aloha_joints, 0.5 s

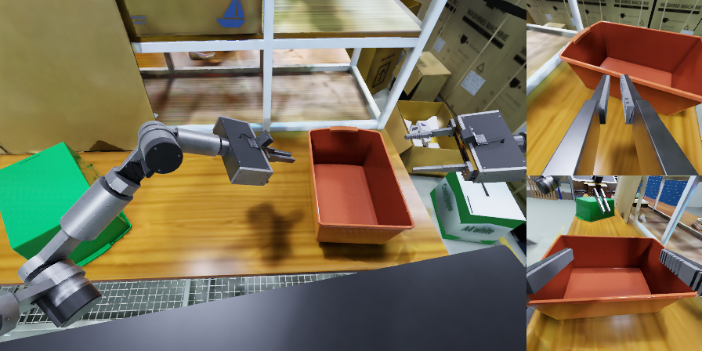R joints 122 -52 -57 -64 89 119 -80, 476 -430 227, 32 89 -32, 95 -31 8, 92. L joints -125 -104 142 -86 -41 60 20, 537 -143 200, 15 -85 -51, -99 -17 -1, 12. Torso joints 654. Base. Head -10 52. Camera 143 -10 655, 60 -11 -79, -18 -98 0
[-2.189, -1.814, 2.480, -1.506, -0.710, 1.055, 0.340, 0.13, 2.132, -0.910, -0.995, -1.125, 1.555, 2.079, -1.391, 1.00, 0.654, 0.000, 0.000, 0.000, -0.174, 0.907]

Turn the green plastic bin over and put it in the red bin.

[-2.091, -1.657, 2.434, -1.824, -0.583, 1.196, 0.167, 0.13, 2.399, -1.051, -1.172, -1.185, 1.395, 2.017, -0.550, 1.00, 0.654, 0.000, 0.000, -0.001, -0.173, 0.905]
